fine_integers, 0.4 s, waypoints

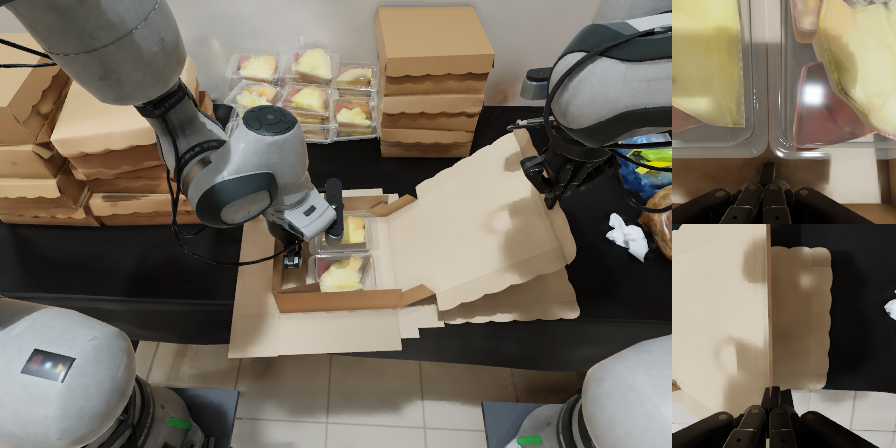R 317 -294 226, -1 -6 -100, 8 -100 5, 3. L 328 116 18, 1 0 -100, -100 -8 -1, 0. Camera -101 -5 724, 59 5 -81, 5 -100 -3
31664,-29388,22582,30845,1159,-204,271,32774,11581,1752,-22993,21271,-62,0

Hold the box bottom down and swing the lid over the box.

31256,-23989,27358,31357,1246,-53,1,32550,11635,1186,-23188,21249,-31,1
